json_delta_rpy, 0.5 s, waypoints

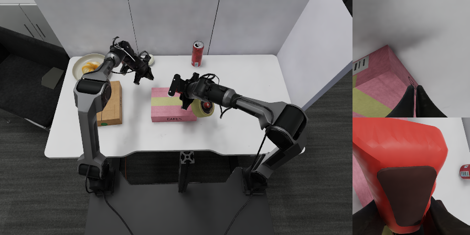R 308 -26 202, 52 24 -82, 84 -34 43, 32. L 448 129 114, 6 -44 -89, 90 -36 24, 0. Camera -187 14 934, 46 -1 -89, 0 -100 1

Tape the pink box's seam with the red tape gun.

{"right": {"position": {"x": -0.1, "y": 29.0, "z": -30.6}, "rotation": {"roll": -22.1, "pitch": 1.4, "yaw": 20.9}, "grip": 0.00}, "left": {"position": {"x": 1.0, "y": -0.3, "z": 2.7}, "rotation": {"roll": 0.4, "pitch": 0.6, "yaw": -0.2}}}
